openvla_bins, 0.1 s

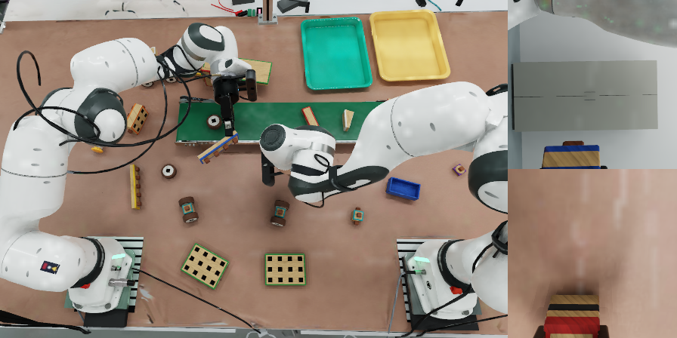R 168 25 1026, 34 29 90, -3 -95 32, 31. L -69 -96 850, 10 94 -32, -4 -32 -95, 31. Camera 1024, -4 -31 -95

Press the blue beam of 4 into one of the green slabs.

128 128 128 128 128 128 138 128 128 128 128 128 128 0
